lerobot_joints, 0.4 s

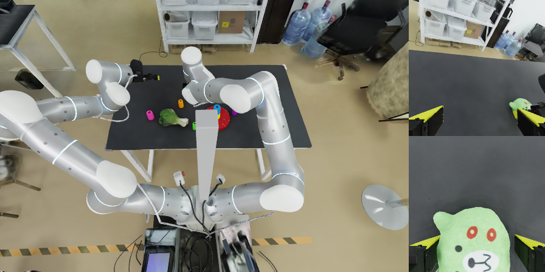R joints 50 -75 -33 88 -17 51 47, 699 34 28, 21 0 -98, 3 -100 0, 84. L joints 17 -27 -4 114 14 85 25, 690 277 169, 57 -49 -66, -32 -87 38, 85. Camera -182 -13 1023, 49 -2 -87, -1 -100 1
{"right_j1.pos": 50.0, "right_j2.pos": -75.5, "right_j3.pos": -32.8, "right_j4.pos": 88.0, "right_j5.pos": -17.0, "right_j6.pos": 50.5, "right_j7.pos": 46.5, "right_grip.pos": 99, "left_j1.pos": 16.6, "left_j2.pos": -27.3, "left_j3.pos": -4.1, "left_j4.pos": 113.8, "left_j5.pos": 14.3, "left_j6.pos": 85.1, "left_j7.pos": 25.0, "left_grip.pos": 100}

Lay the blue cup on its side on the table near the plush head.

{"right_j1.pos": 52.1, "right_j2.pos": -70.0, "right_j3.pos": -31.3, "right_j4.pos": 87.6, "right_j5.pos": -16.7, "right_j6.pos": 42.5, "right_j7.pos": 42.0, "right_grip.pos": 77, "left_j1.pos": 16.6, "left_j2.pos": -27.3, "left_j3.pos": -4.1, "left_j4.pos": 113.8, "left_j5.pos": 14.3, "left_j6.pos": 85.1, "left_j7.pos": 25.0, "left_grip.pos": 100}
